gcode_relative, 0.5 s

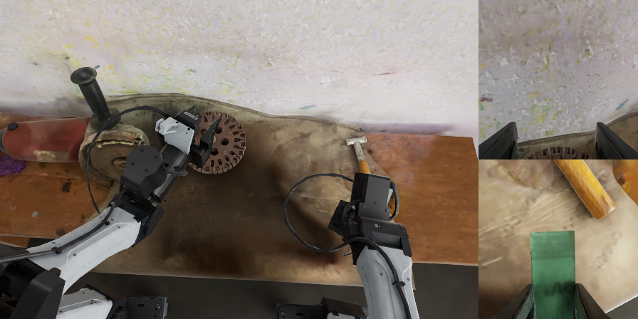R 218 -291 83, 32 -24 -92, -43 -90 8, 29. L 386 51 220, 89 -44 -6, -45 -89 -5, 55. Camera 40 -41 822, 39 2 -92, 5 -100 0

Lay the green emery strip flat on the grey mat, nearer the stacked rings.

T1 G91 G1 X-0.1 Y0.1 Z0.0 A0.0 B0.1 C0.0 S0.0
T2 G91 G1 X0.0 Y0.0 Z0.0 A0.0 B0.0 C0.0 S54.9
